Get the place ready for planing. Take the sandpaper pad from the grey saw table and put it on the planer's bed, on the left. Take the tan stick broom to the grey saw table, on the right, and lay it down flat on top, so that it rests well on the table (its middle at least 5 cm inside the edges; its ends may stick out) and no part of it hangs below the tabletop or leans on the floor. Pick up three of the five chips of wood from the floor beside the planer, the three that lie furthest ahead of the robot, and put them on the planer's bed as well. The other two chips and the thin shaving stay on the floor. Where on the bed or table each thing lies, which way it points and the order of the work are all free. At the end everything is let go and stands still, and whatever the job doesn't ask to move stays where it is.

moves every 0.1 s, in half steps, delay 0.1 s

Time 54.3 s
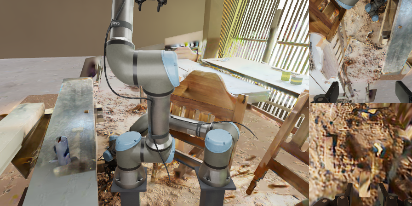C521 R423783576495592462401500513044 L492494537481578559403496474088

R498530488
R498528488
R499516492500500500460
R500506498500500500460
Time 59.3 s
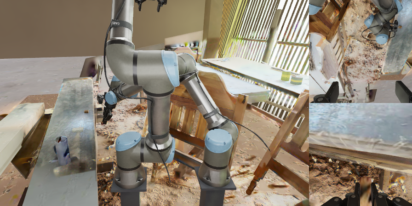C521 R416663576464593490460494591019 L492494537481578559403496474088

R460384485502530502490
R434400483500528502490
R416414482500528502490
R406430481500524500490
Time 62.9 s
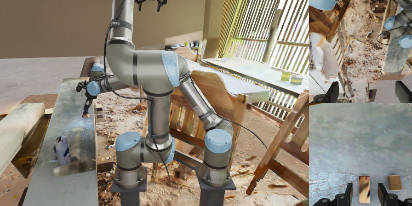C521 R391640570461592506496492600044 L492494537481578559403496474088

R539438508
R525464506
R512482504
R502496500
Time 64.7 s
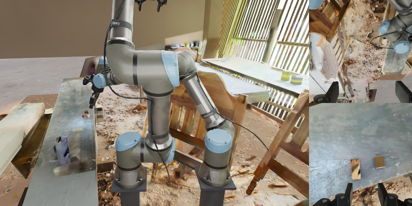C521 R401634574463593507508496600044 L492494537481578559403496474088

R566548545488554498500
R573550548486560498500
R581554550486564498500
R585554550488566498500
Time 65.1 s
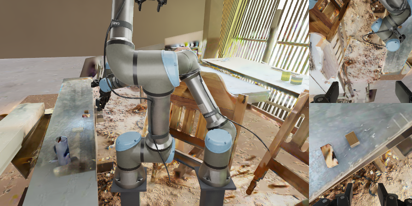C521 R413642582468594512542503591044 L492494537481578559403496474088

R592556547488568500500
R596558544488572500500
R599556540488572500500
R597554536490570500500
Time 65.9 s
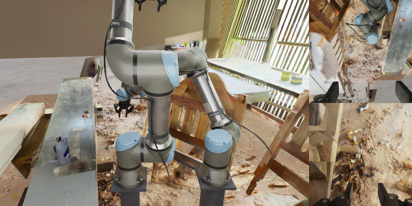C521 R447662596483597520596512527044 L492494537481578559403496474088

R568532515496546501500
R555526511496538501500
R541518507498528502500
R524510504500516502500
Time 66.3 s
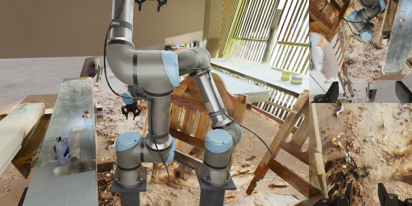C521 R459668599488597521599513499044 L492494537481578559403496474088

R510504504500506500500
hold
hold
hold
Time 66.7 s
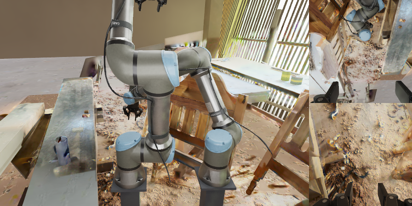C521 R461668599488597521599513494044 L492494537481578559403496474088

hold
R493508503
R472528510
R442558519
R413592526
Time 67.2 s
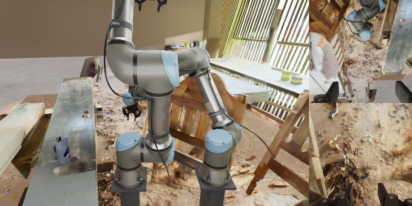C521 R458671600489597521599513494044 L492494537481578559403496474088

R392622529
R378652527
R373680518
R377706508
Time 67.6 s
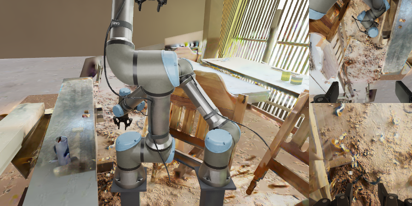C521 R439694605488597521599513494044 L492494537481578559403496474088

R387722498
R403730486
R421728475
R439716466
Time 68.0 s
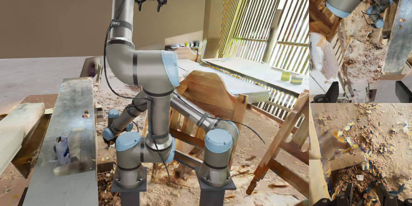C521 R419734605488597521599513494044 L492494537481578559403496474088

R458696461500498500500
R474666461
R485628467
R491580478
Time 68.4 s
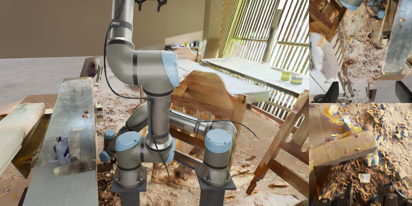C521 R412768598488597521599513495044 L492494537481578559403496474088

R498536489
R501508496
hold
hold
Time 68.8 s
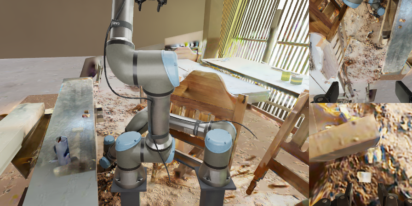C521 R411775597488597521599513495044 L492494537481578559403496474088

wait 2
R498512502500500500510
R495524505500500500510
R495534507500500500509
R497534506
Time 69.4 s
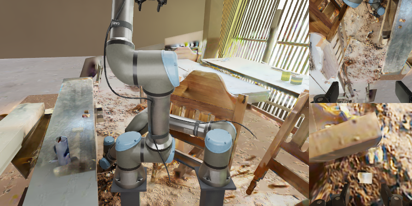C521 R410777597488597521599513495054 L492494537481578559403496474088

R499532506
R499532506
R499534506
R499536506
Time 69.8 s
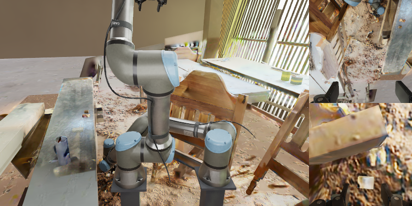C521 R410783598488597522599513495054 L492494537481578559403496474088

R499534508
R499532506
R499520504500502500460
R502510500500500500460
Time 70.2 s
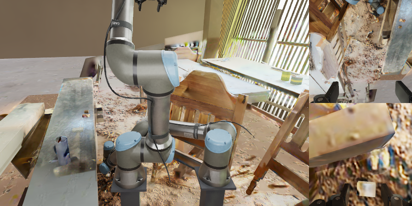C521 R409788599488597522599513495053 L492494537481578559403496474088

R502502500500500500460
R505498497500500500464
R500498500500500500469
R502498498500500500469
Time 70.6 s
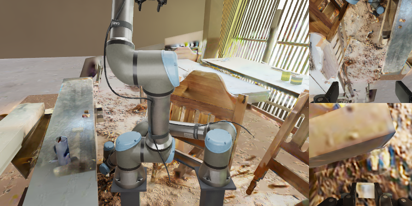C521 R409789599488597522599513495031 L492494537481578559403496474088

R498498502500500500469
hold
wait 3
R503484496
R505468493
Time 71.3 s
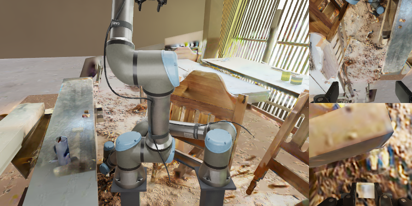C521 R409788599488597522599513495031 L492494537481578559403496474088

R506442487
R504428487
R504428487
R504436488
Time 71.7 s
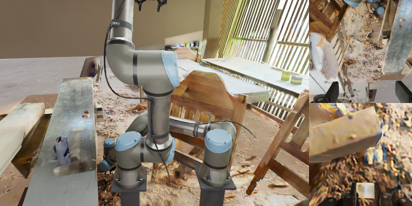C521 R411779597488597522599513495031 L492494537481578559403496474088

R501462492
R500482498
R498496502
hold
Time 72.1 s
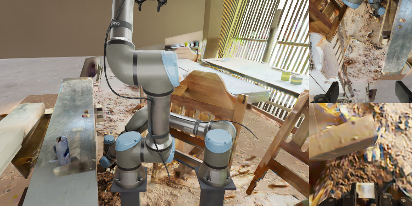C521 R412773596488597522599513495031 L492494537481578559403496474088

hold
R506474501500492500490
R514450500500484500490
R527416496500472500490
R533400495502468500490
R539384494502464498490
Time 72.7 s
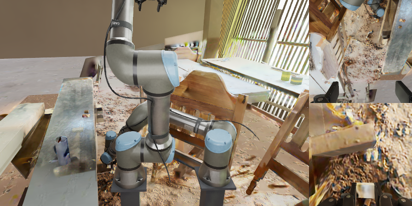C521 R415763595486597520599513506031 L492494537481578559403496474088

R539382494502464498490
R538380492502464498490
R536382490502464500490
R531380487502464500490
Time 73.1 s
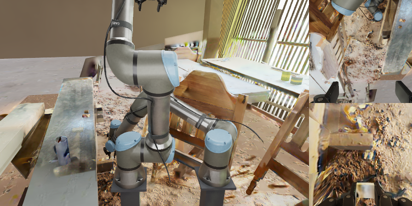C521 R422741594482597518595512529031 L492494537481578559403496474088

R529380484502464500490
R522380477502464498490
R518380475502464498490
R513380472500464498490
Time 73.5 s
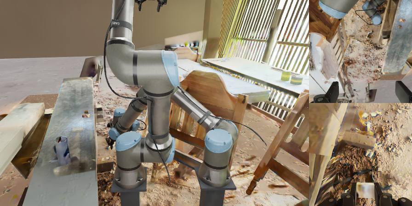C521 R426722592479596516587512547031 L492494537481578559403496474088

R509380469500466498490
R507380467500466498490
R507380467502466498490
R506380464502466500490
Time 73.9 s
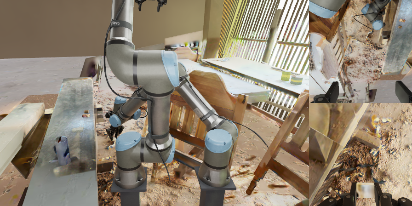C521 R428697586477597511573510567031 L492494537481578559403496474088

R505380466502466500490
R506382464502466498490
R507382467502464498490
R494382463502466498490
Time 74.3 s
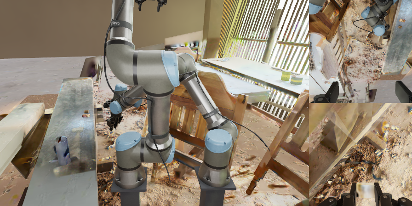C521 R429675580475597507557508582031 L492494537481578559403496474088

R484384461500468500490
R455398452500474500490
R438410447500478500490
R418424444502482498490
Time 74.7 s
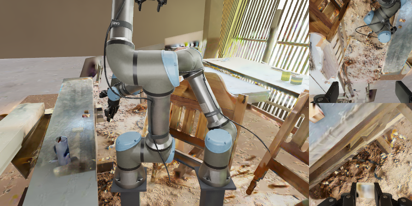C521 R425655572475597503540508591031 L492494537481578559403496474088

R414428443502484498490
R410434445500486500490
R410440443500486500490
R415442448500486500490
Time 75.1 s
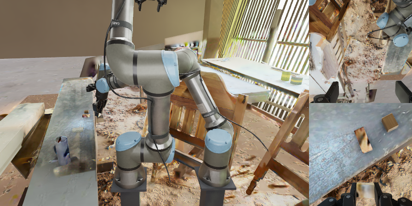C521 R409642562474597501531507595031 L492494537481578559403496474088

R421446449500486498490
R435456461500490498490
R447466465500492498490
R471498481
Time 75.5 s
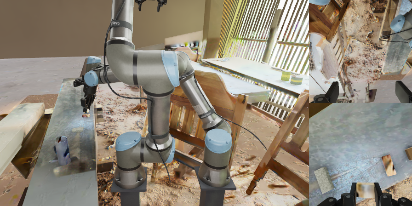C521 R395631554475597500524506597031 L492494537481578559403496474088

R487522492
R500540500
R500538500
R502538500
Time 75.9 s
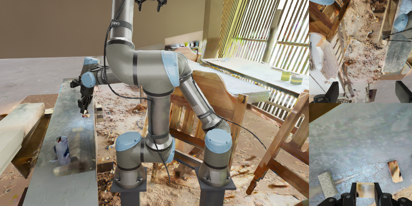C521 R393634552475597500522506597031 L492494537481578559403496474088

R500536500
R502536500
R500536500
R502540500
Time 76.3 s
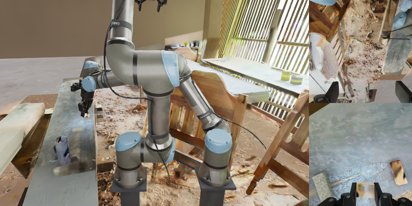C521 R393639552475597500522506597031 L492494537481578559403496474088

R500540500
R502540500
R500534500
R502524500500500500520
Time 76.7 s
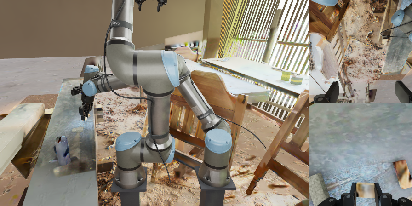C521 R393645552475597500522506597031 L492494537481578559403496474088

R500514500500500500520
R502508500500500500520
R500502500500500500513
hold
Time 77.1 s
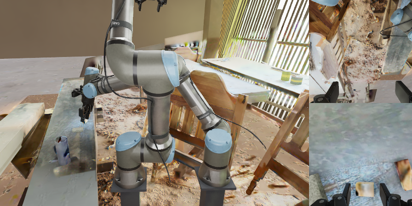C521 R393647552475597500522506597050 L492494537481578559403496474088

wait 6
R502484500
R502464500
R512436512
R521418522
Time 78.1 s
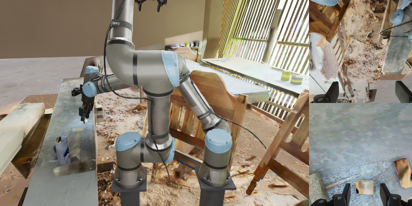C521 R393644552475597500522506597051 L492494537481578559403496474088

R533404532
R537398534
R541396537
R541400537
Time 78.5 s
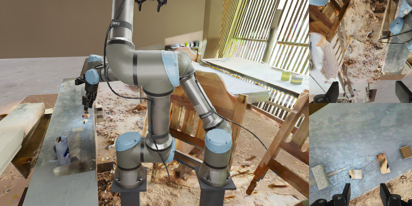C521 R399628558475597500522506597051 L492494537481578559403496474088

R536412530
R530424527
R516456515
R505478507
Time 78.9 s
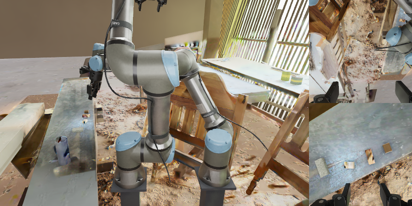C521 R405614563475597500522506597051 L492494537481578559403496474088

R500494498
R498494498
R498494498
R498494500
R500496500
hold
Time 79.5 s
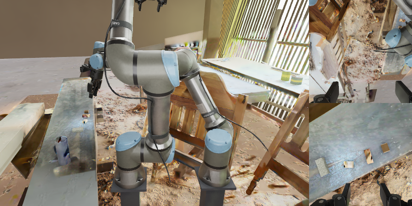C521 R406613564475597500522506597051 L492494537481578559403496474088

hold
hold
hold
hold
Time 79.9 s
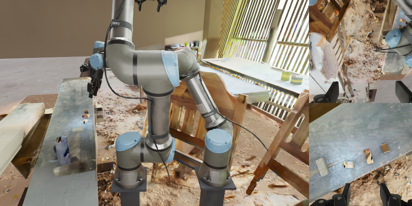C521 R406613564475597500522506597051 L492494537481578559403496474088

hold
hold
hold
hold
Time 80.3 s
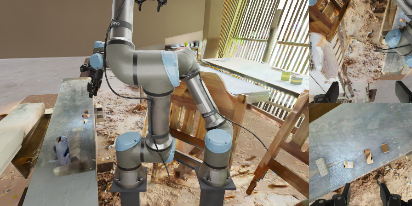C521 R406612564475597500522506597051 L492494537481578559403496474088

hold
hold
hold
hold
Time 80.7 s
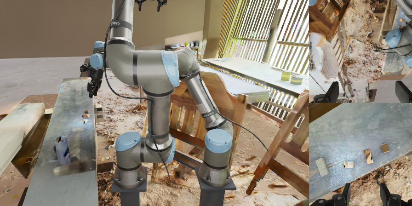C521 R406612564475597500522506597051 L492494537481578559403496474088

done
